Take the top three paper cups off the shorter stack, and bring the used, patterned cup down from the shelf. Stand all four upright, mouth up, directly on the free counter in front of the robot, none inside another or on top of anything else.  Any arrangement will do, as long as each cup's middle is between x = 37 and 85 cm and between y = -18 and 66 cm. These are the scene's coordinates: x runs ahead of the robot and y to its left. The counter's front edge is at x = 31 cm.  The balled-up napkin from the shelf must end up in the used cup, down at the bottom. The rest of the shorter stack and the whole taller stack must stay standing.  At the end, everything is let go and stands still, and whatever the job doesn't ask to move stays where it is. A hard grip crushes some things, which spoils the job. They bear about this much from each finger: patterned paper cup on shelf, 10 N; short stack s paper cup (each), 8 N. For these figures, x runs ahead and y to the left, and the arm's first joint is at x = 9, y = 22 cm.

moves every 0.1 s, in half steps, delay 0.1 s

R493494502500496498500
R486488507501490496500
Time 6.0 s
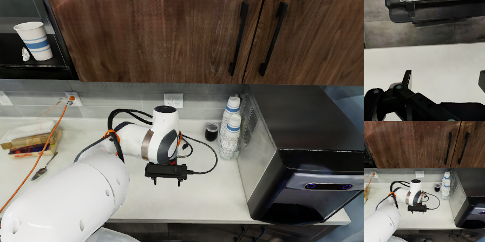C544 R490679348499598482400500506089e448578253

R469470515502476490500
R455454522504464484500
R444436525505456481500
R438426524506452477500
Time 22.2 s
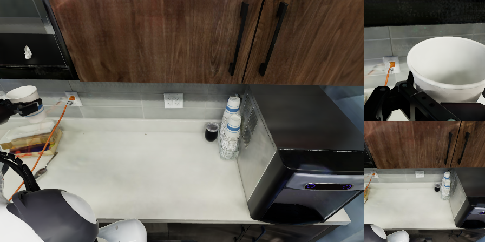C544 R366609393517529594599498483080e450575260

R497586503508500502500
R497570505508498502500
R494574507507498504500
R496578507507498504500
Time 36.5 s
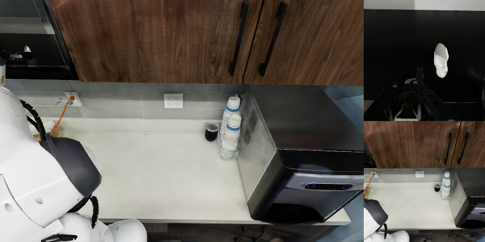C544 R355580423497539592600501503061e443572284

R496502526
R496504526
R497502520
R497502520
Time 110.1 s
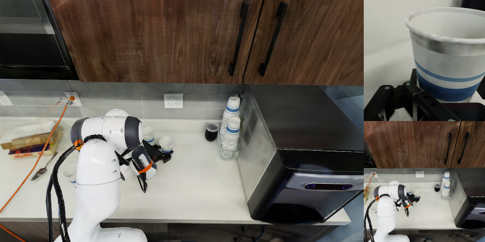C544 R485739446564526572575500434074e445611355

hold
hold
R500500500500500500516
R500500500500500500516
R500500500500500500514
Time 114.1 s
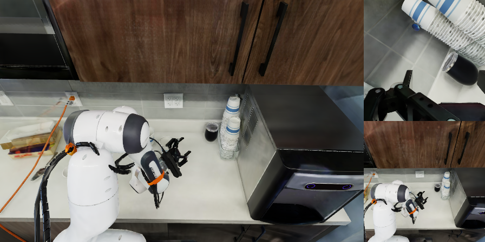C544 R514699423570491571543585468082e455591338

R574446516555498528500
R575452521555500528500
R575458523555500528500
R576464527555500526500
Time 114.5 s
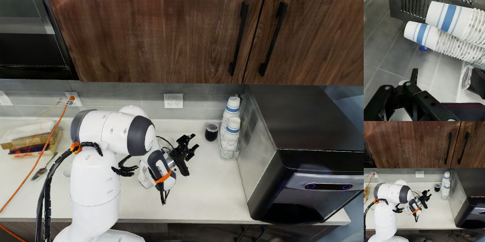C544 R525691425574484565529595491073e459591337

R575470529555500526500e521526524
R577476529555500526500e522530528
R579480530553502528500
R579482532553502528500
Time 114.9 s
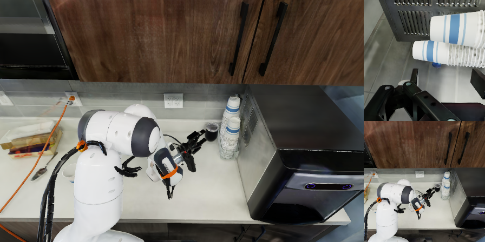C544 R537685428577478559516597516073e462593339

R577486529549504527500
R560492525538502522500
R550496523533502518500
R543500519531500518500
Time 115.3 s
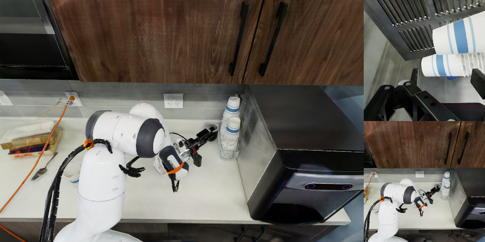C544 R547681431581474552506593536073e465596341

R539500518527500517500
R535502515523500514500
R530502514520502511500
R524504512518502511500
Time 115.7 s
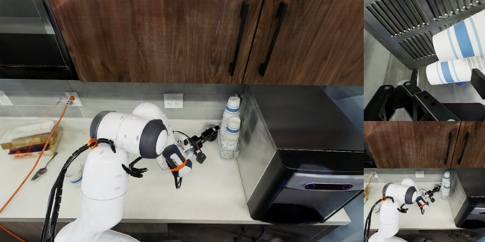C544 R553680433583474549500588547073e467597342

R522504512518500511500
R520504511516500510500
R522504510516500510500
R519504507513500507500
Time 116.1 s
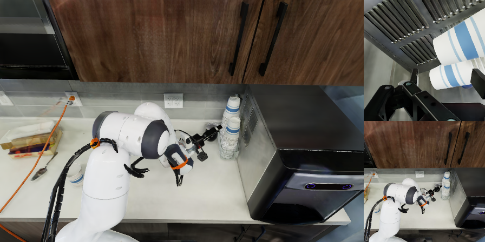C544 R555679434585474546497585553073e468598342

R513506505544490523500
R509510504574478541500
R505510503602470554500
R505508503617466560500
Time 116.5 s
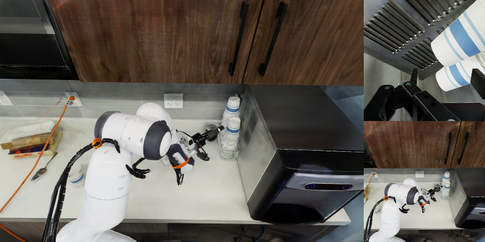C544 R557679435586475545484569570073e469598342

R503504503616466557500
R501500502609468552500
R501500504574476533500
R501498504543484517500
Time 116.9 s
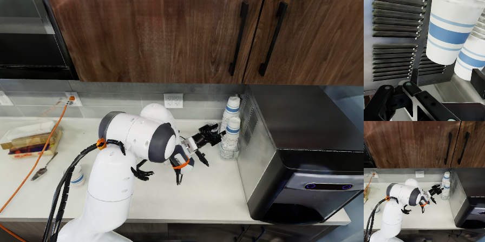C544 R557680434587476544459515590073e472598341

R499498506521490505500
R499498506512494501500
R497498505509494498500
R499498506507496498500
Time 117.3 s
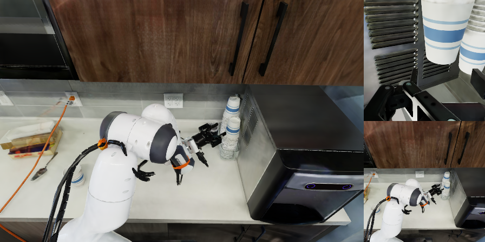C544 R558680434587476544455502589073e473598340

R499500504505496497500
hold
hold
hold
